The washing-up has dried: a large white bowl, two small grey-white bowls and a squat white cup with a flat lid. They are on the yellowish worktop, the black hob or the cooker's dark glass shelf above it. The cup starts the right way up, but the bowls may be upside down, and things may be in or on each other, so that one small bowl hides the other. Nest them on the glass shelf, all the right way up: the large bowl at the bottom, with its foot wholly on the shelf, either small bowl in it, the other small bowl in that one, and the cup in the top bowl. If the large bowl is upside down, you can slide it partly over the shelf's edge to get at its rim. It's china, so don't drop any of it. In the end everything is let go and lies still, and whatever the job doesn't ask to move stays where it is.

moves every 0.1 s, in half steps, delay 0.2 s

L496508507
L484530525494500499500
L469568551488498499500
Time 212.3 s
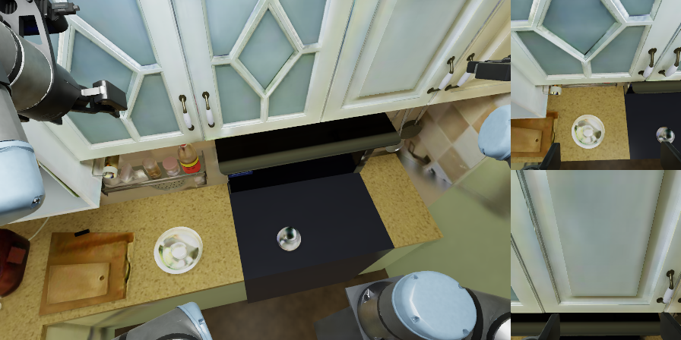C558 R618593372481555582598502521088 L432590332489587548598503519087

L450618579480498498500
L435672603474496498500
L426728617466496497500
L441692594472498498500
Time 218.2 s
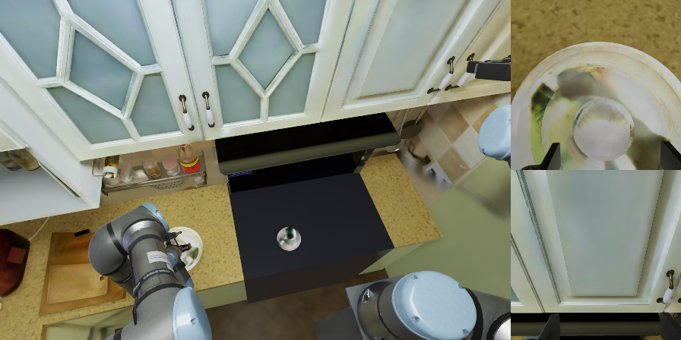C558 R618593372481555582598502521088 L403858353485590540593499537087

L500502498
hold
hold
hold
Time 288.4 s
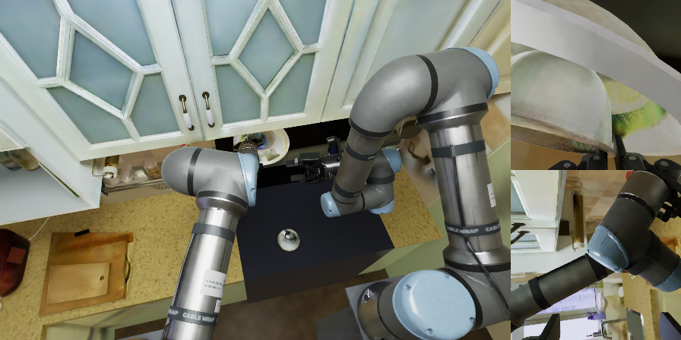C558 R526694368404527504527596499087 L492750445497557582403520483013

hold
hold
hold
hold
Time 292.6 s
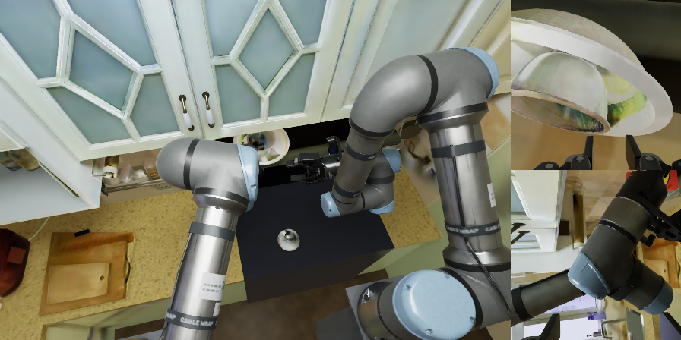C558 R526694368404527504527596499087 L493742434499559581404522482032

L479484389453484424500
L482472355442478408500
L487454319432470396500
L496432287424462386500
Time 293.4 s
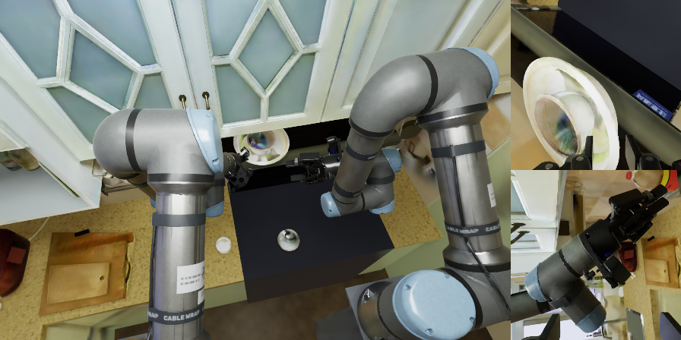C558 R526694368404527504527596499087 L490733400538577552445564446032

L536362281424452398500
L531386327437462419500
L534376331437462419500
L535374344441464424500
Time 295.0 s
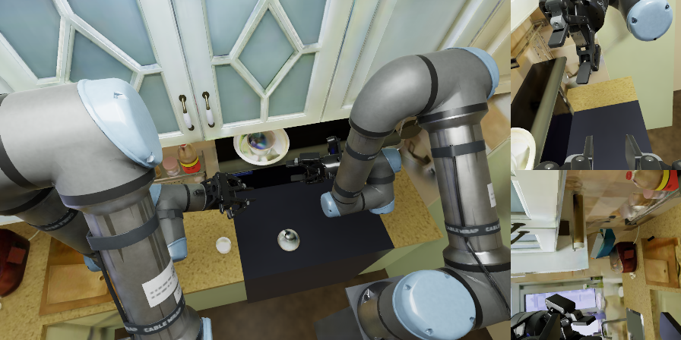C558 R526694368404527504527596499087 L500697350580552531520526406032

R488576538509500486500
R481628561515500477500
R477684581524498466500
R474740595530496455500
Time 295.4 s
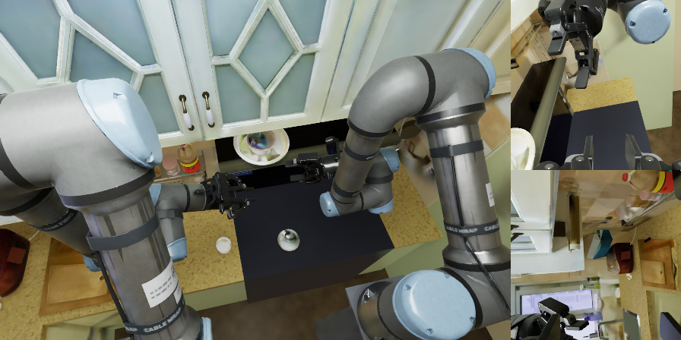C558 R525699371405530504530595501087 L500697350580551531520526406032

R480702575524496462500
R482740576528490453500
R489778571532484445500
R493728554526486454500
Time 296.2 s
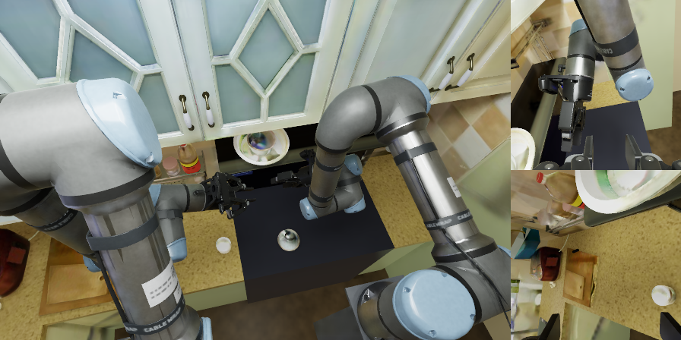C558 R521755388422562508561575525087 L500697350580551531520526406032

R527746510525468448500
R541782499527458438500
R534706493520466453500
R551740482520456443500
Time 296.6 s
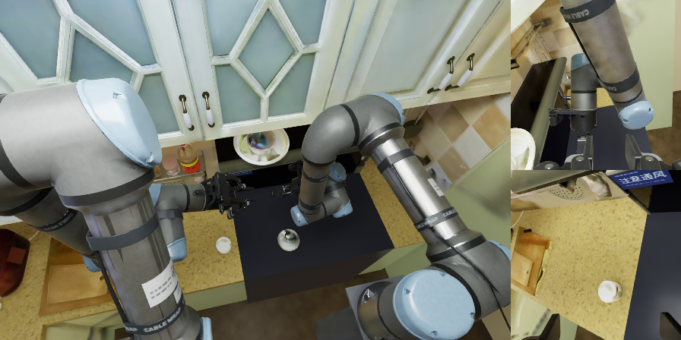C558 R524786390437577506572556540087 L500697350580551531520526406032

R570762468520446437500
R559714472515454448500
R576730461516446442500
R588728451515440440500
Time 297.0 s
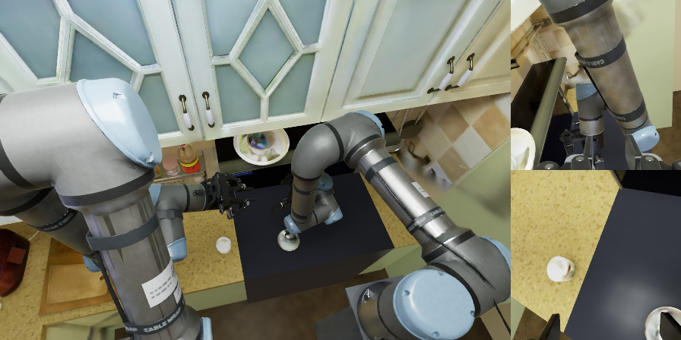C558 R530815388456590504574534558087 L500697350580551531520526406032

R602730444513434437500
R607718439509432437500
R604690442506436442500
R590652450504446452500
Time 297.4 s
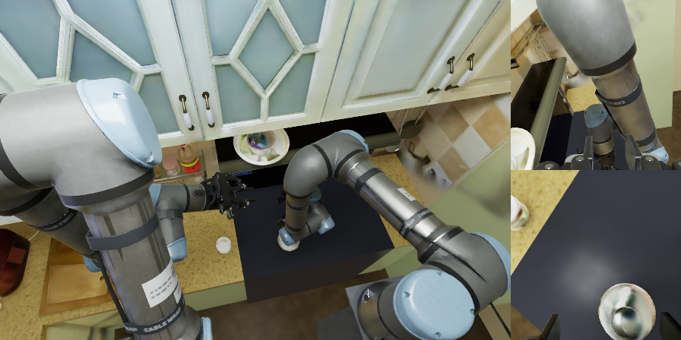C558 R540842382478598501563513576087 L500697350580551531520526406032

R570608462502460464500
R546568475501474478500
R528538485501484488500
R514520493499492494500
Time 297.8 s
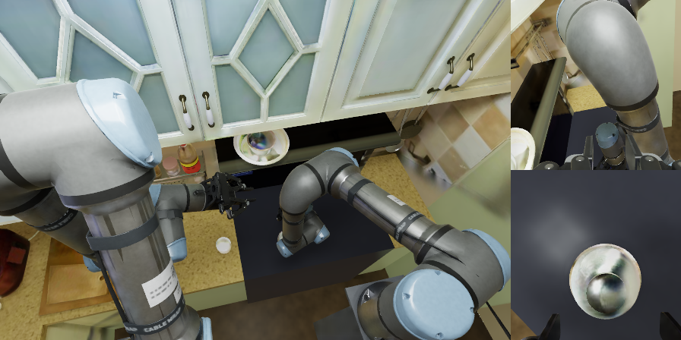C558 R550859377497600500547501588087 L500697350580551531520526406032

R507510497
R502504498
hold
hold
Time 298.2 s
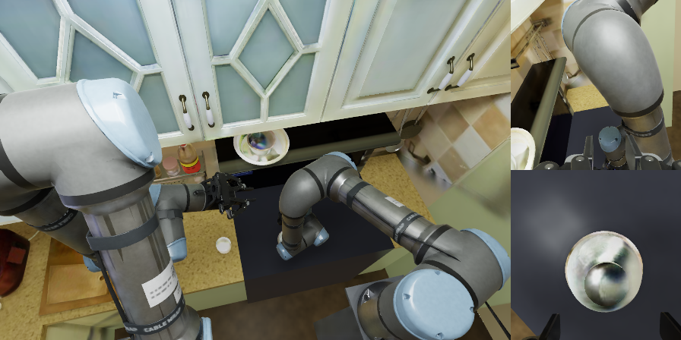C558 R552861376500600500544500590087 L500697350580551531520526406032

hold
R497506503
R493512505
R488522508502500500487
R484530509502500500487
R482532508502500500487
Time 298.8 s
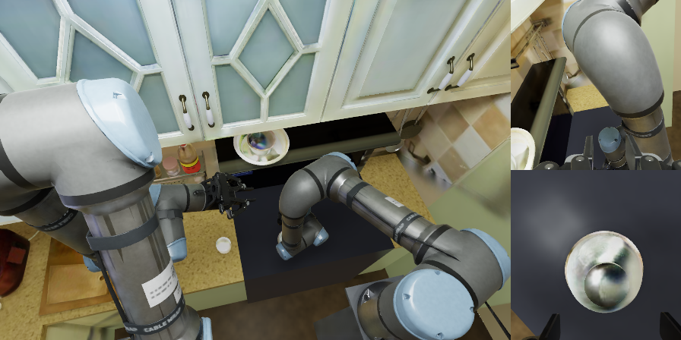C558 R552862376500600500544500590087 L500697350580551531520526406032

R482536508
R484538509
R486538507
R489538506
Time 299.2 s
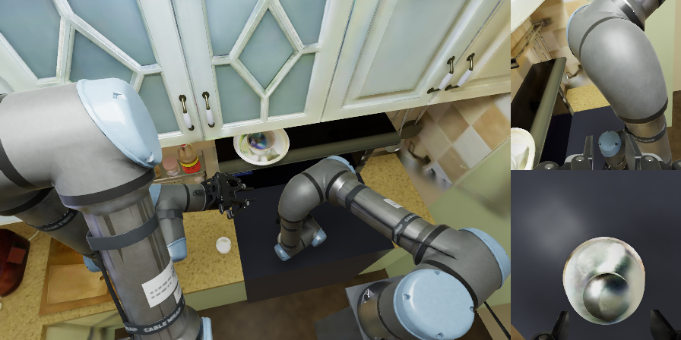C558 R550866377500600500544500590074 L500697350580551531520526406032

R493536503
R496530501
R498526502
R500522502
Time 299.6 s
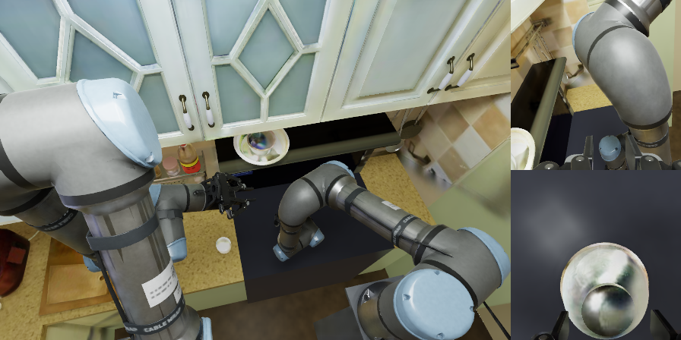C558 R548871378500600500544500590074 L500697350580551531520526406032

R500518500
R500514500
R500510500
R500506500
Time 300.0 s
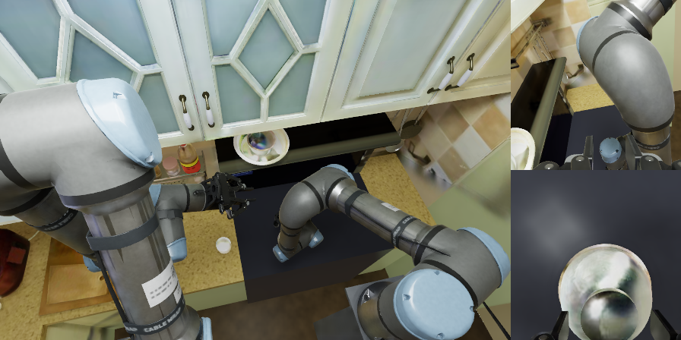C558 R548873378500600500544500590074 L500697350580551531520526406032

hold
hold
hold
hold
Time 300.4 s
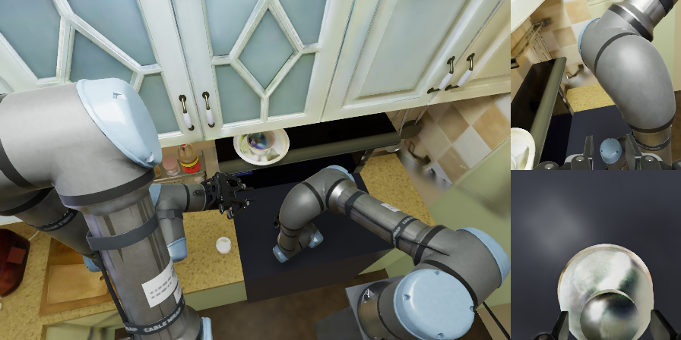C558 R548874378500600500544500590074 L500697350580551531520526406032

R500500500500500500460
R500500500500500500460
R500500500500500500460
hold
R500500500500500500460
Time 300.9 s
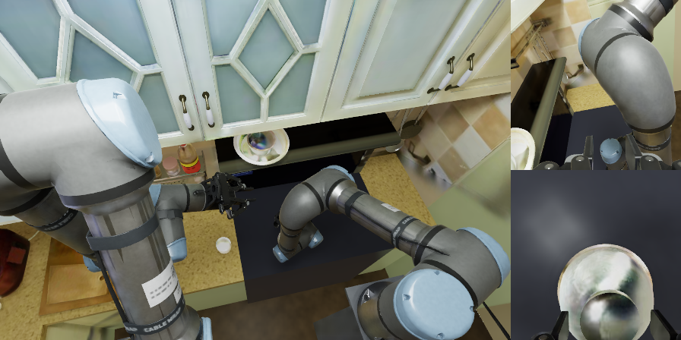C558 R548874378500600500544500590061 L500697350580551531520526406032

R500496500500500500460
R500490498500500500460
R497490503500500500460
R497490503
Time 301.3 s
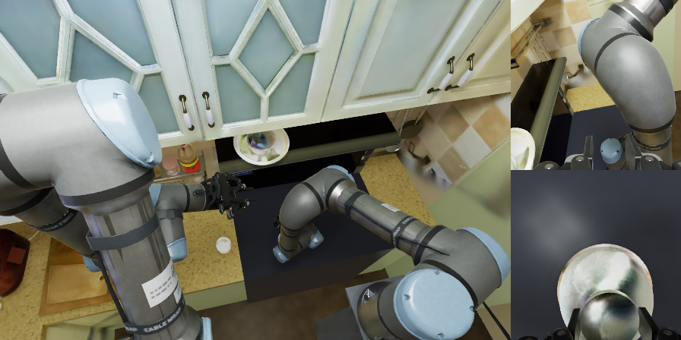C558 R549874377500600500544500590055 L500697350580551531520526406032

R497492505
R497494505
R497496505
R497484505
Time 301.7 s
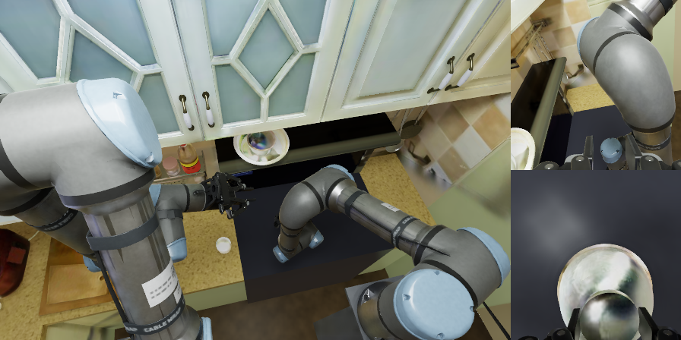C558 R549873377500600500544500590054 L500697350580551531520526406032

R497472503
R497470503
R497462505
R497458505
R497464505
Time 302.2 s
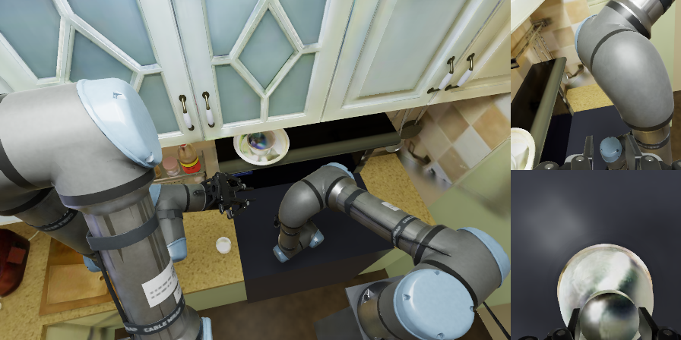C558 R549871377500600500544500590054 L500697350580551531520526406032

R497472505
R497482505
R497488505
R497492505
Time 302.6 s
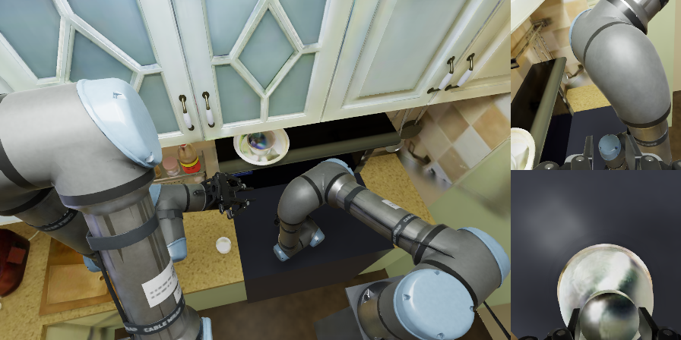C558 R549867377500600500544500590054 L500697350580551531520526406032

R497494505
R497494505
R497496503
R497496503
R497496503
R497498503
R497498503
R497498503
R497498503
R497498503
R497498503
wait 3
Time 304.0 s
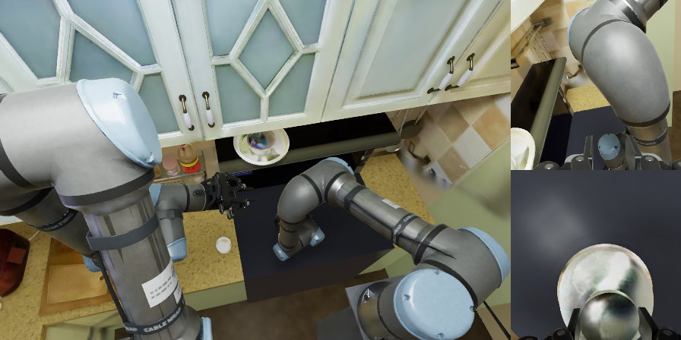C558 R548866377500600500544500590054 L500697350580551531520526406032

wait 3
R498492502499504504490
R484470509500512510490
R463434521497524522490
R442388533497540534490
R419336546494556548490
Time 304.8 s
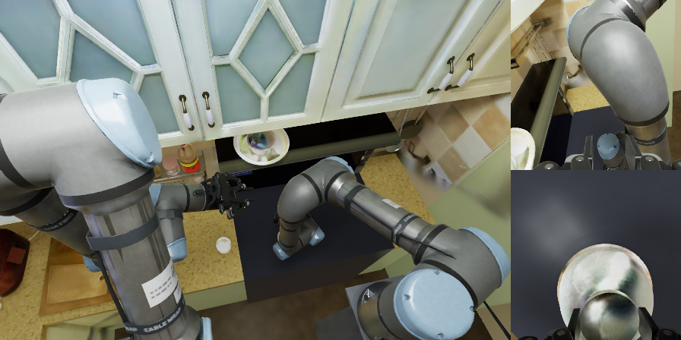C558 R547864378498600500546501589054 L500697350580551531520526406032

R404280557489568561490
R423314545491556551490
R421270546486562558490
R421226543480566565490
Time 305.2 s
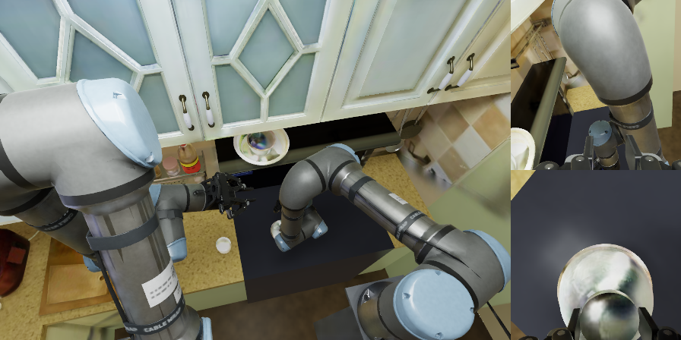C558 R537844384477597501564514575054 L500697350580551531520526406032

R440272532482554554490
R441218528478558565490
R462286516484542548490
R463230509477548559490
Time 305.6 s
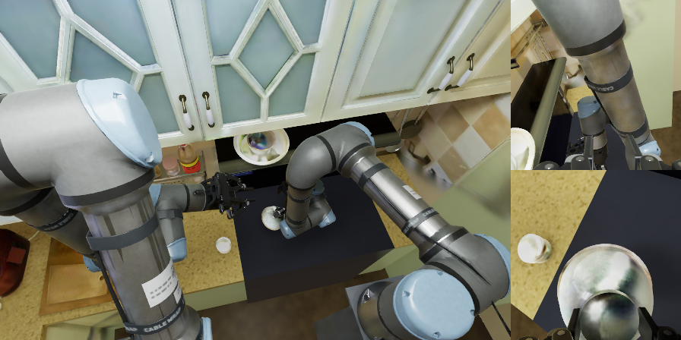C558 R528816389455589503574536556054 L500697350580551531520526406032

R475292503482534545490
R479228492474540556490
R486290489481528543490
R494228472474532554490
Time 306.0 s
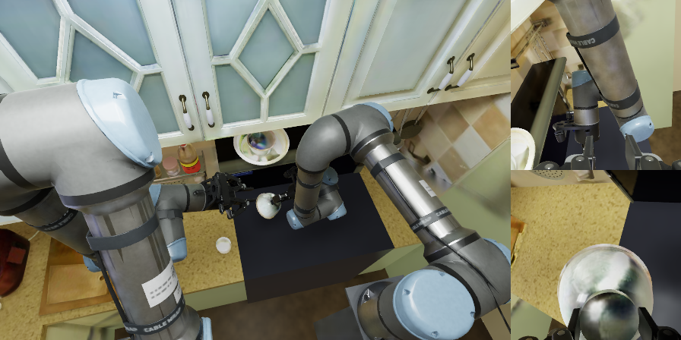C558 R524787391437578505573556539054 L500697350580551531520526406032

R497290475479524542490
R506238454473526551490
R506300460479518541490
R515254440474520548490
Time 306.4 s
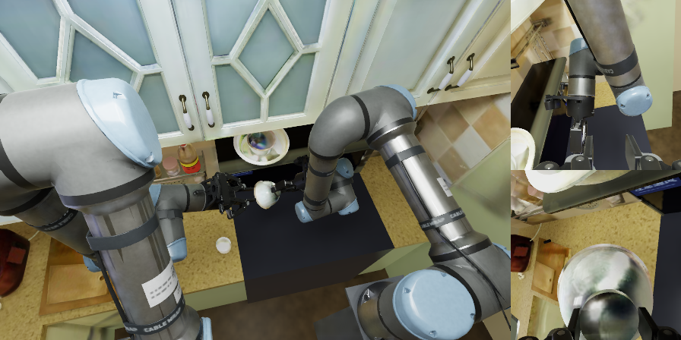C558 R523759388424564507564573525054 L500697350580551531520526406032

R521230421471518551490
R519278430475514542490
R526270418475510542490
R527286412475508540490
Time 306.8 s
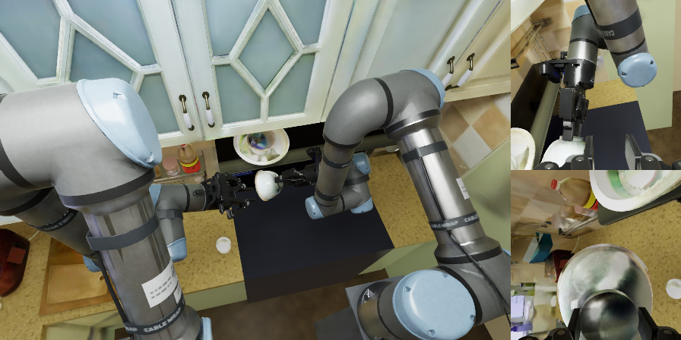C558 R524729382413549508550586511054 L500697350580551531520526406032

R529304414478504536490
R524344425482502529490
R517394448488502520490
R511438468492500510490
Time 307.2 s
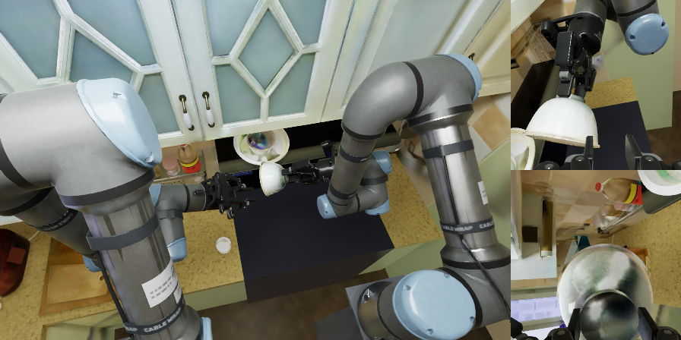C558 R527705372407535506536593501054 L500697350580551531520526406032

R506468481495500505490
R504484491
R501492494
R501496496
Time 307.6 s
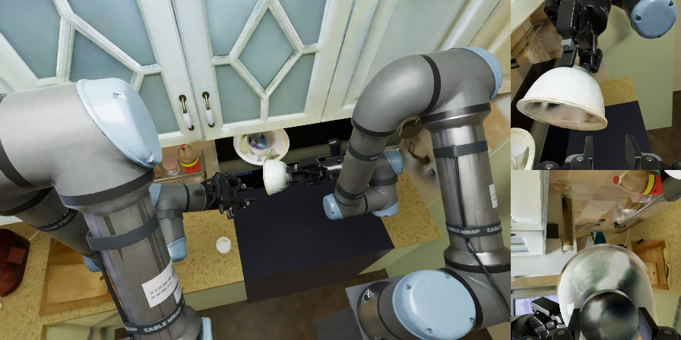C558 R528697368405531505531595498054 L500697350580551531520526406032

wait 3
L503504503
L509508504
L519514508
L526520512500498502500
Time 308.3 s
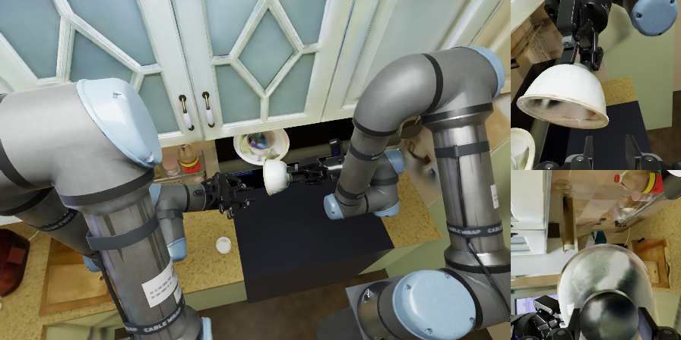C558 R528697368405531505531595498054 L500697350580551531520526406032

L532524515
L526520512
L528520512
L530520513
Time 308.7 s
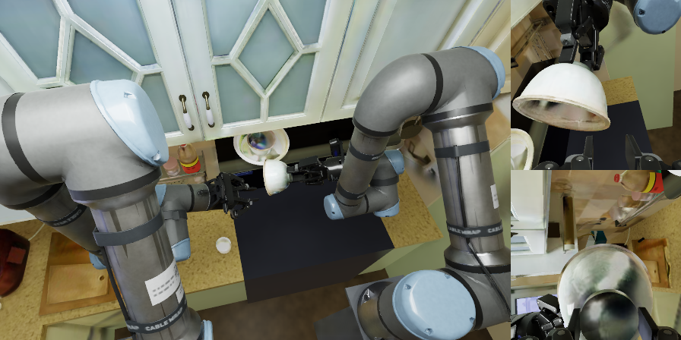C558 R528697368405531505531595498054 L503699351579552532521526406032

L532522513500498500500
L532522513
L528520512
L526520512
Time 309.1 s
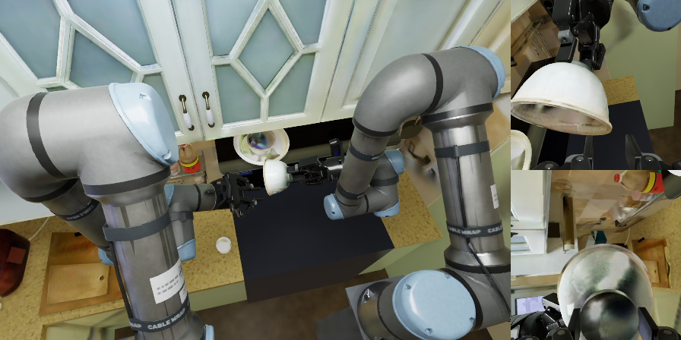C558 R528697368405531505531595498054 L507702353579552532521526406032

L524518511
L525518509500498502500
L523516509
L521514508
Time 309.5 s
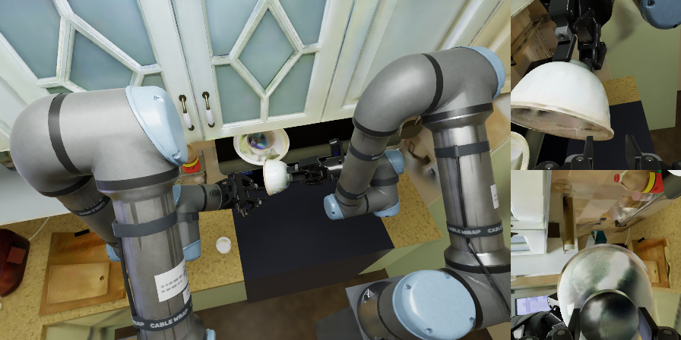C558 R528697368405531505531595497054 L510704354579552532522526406032

L519514508
L517512508
L513510507
L513510505
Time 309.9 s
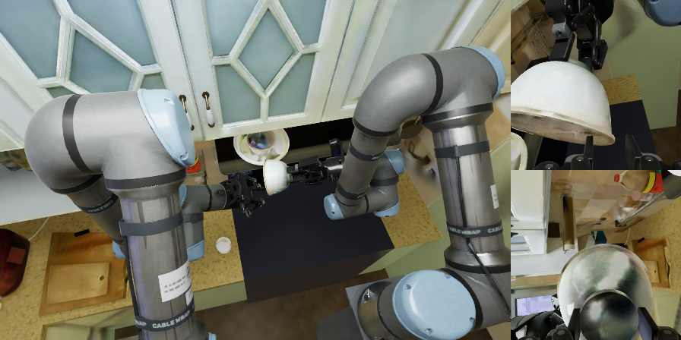C558 R528697368405531505531595498054 L512705355578553533522526406032

L511508504
L511508504
L509508504
L509506504
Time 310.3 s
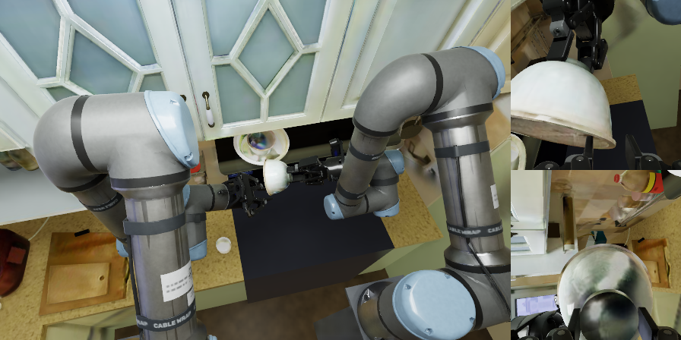C558 R528697368405531505531595498054 L513706355578553533522526406032

L507506504
L507506504
L507506504
L507506504
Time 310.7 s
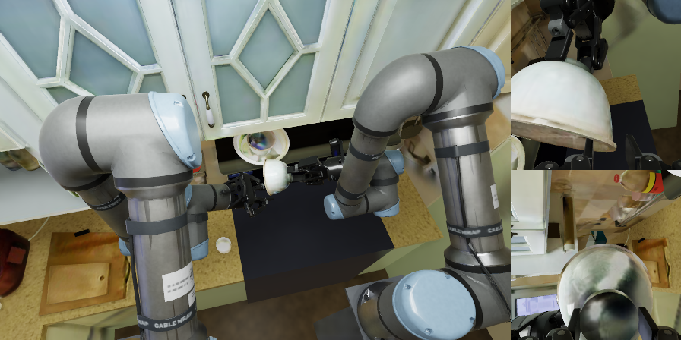C558 R528697368405531505531595498054 L514707356578553533522526406032

L507506504
L507506504
L507506504
L507506504
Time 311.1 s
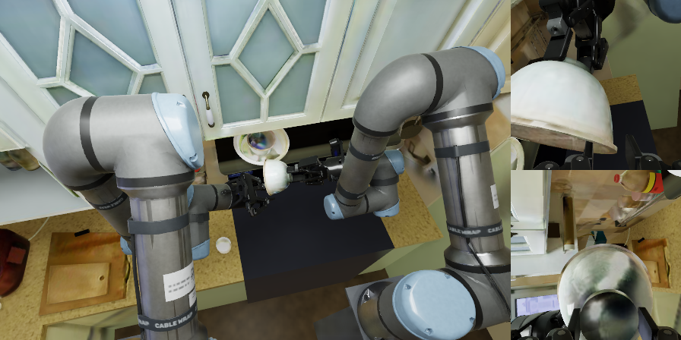C558 R528697368405531505531595498054 L515708356578553533522526406032

L507506504
L505506503
L506504501
L504504501
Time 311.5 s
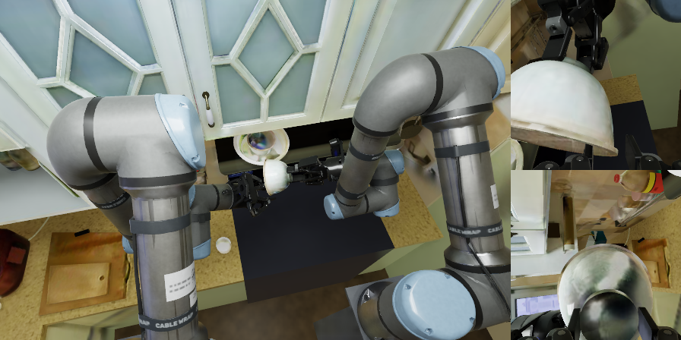C558 R528697368405531505531595498054 L516708357578553533522526406032

hold
L502502500500500500468
L502502500500500500468
L502500500500500500468
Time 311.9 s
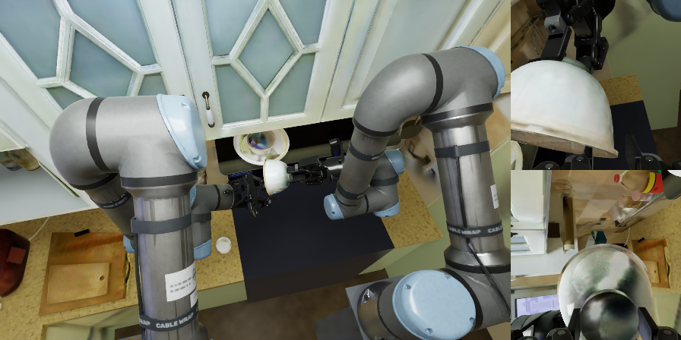C558 R528697368405531505531595498054 L516709357578553533522526406032

hold
L500500500500500500476
L500500500500500500489
L500500500500500500489
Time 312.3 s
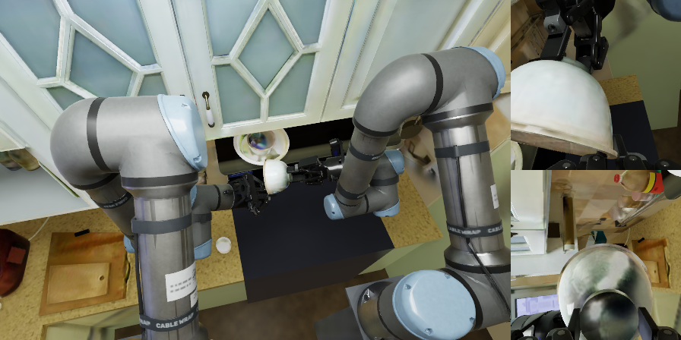C558 R528697368405531505531595498054 L517709357578553533522526406011

L500500500500500500489
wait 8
R500502500500500500534
R500502500500500500534
R500500500500500500534
R500500500500500500534
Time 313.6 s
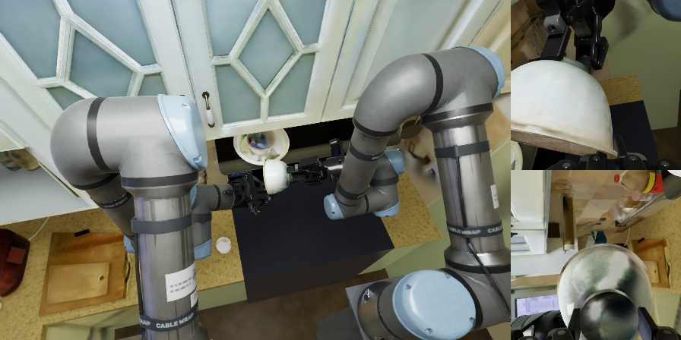C558 R528697368405531505531595498054 L517709357578553533522526406011

R500500500500500500528
R500500500500500500513
hold
hold
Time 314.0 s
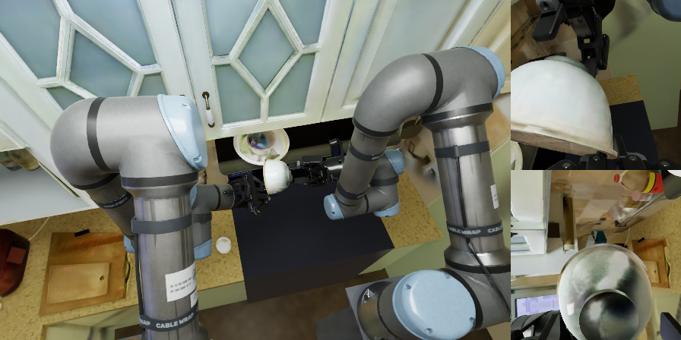C558 R528697368405531505531595498088 L517709357578553533522526406011

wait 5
R506500499 L498500502
R510498500 L496500501
R512496501 L494500501
R515494499 L492500500
R515494499 L492500500
R515494499 L492498500
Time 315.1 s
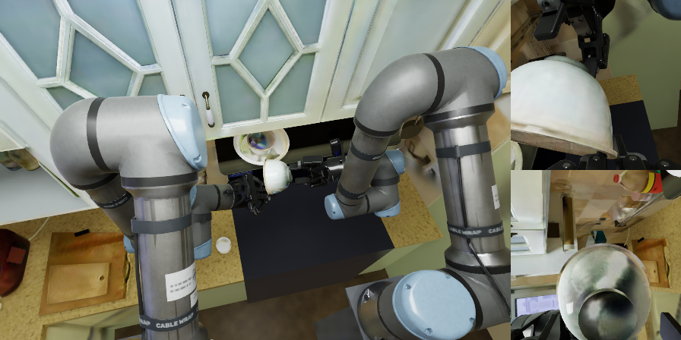C558 R529697368405531505531595497088 L516709357578553533522526406011

R513494499 L492498500
R513494499 L494498501
R510494500 L494498501
R510496500 L494498501
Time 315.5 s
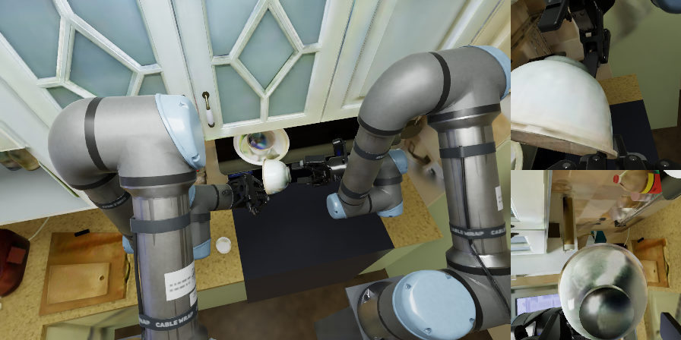C558 R531696368405531505531595497088 L516709357578553533522526406011

R510496500 L496498501
R510496500 L496498501
R508496500 L496498501
R506496499 L496498501
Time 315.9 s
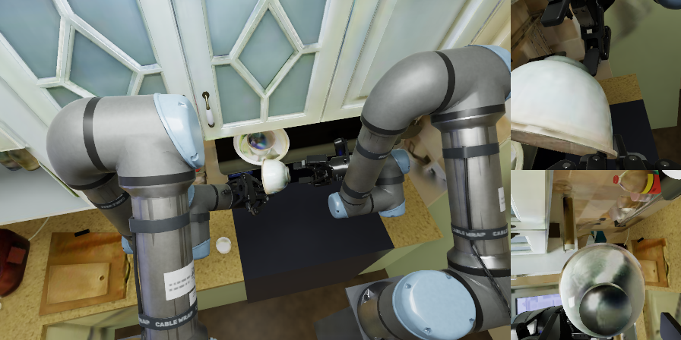C558 R532696368405531505531595497088 L515709357578553533522526406011

R506496499 L496498501
R506496499 L494498501
R508496500 L494498501
R508496500 L494498501
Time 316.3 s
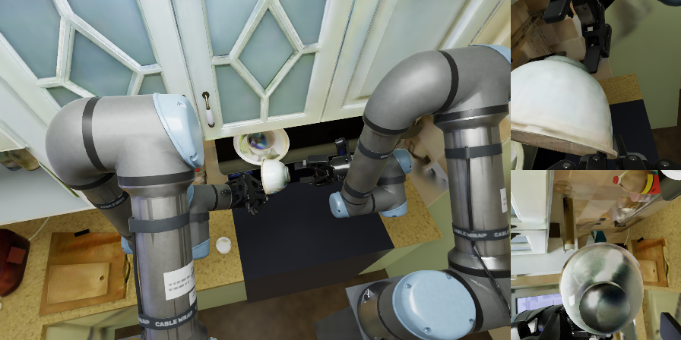C558 R533696368405531505531595497088 L515709357578553533522526406011

R508496500 L496498501
R506496499 L496498501
R504498499
hold
